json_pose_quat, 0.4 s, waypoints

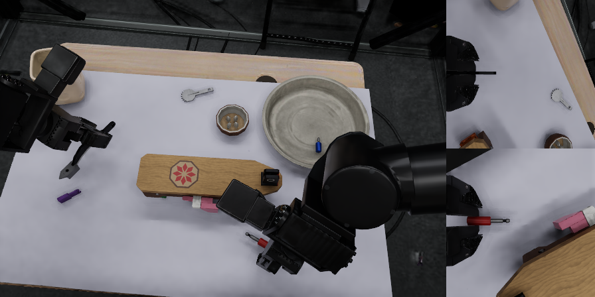R 270 -62 59, 9 11 -99, 89 -46 3, 14. L 463 298 102, 34 -22 -91, -51 -86 2, 5. Camera 155 21 759, 41 3 -91, 7 -100 0
{"right": {"position": [0.270, -0.062, 0.059], "rotation": [0.023, -0.853, -0.518, -0.066], "gripper": 0.014}, "left": {"position": [0.463, 0.298, 0.102], "rotation": [0.063, 0.944, -0.255, 0.197], "gripper": 0.005}}

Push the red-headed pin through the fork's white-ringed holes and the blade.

{"right": {"position": [0.271, -0.060, 0.062], "rotation": [0.018, -0.825, -0.560, -0.074], "gripper": 0.000}, "left": {"position": [0.459, 0.276, 0.126], "rotation": [0.070, 0.933, -0.290, 0.200], "gripper": 0.000}}
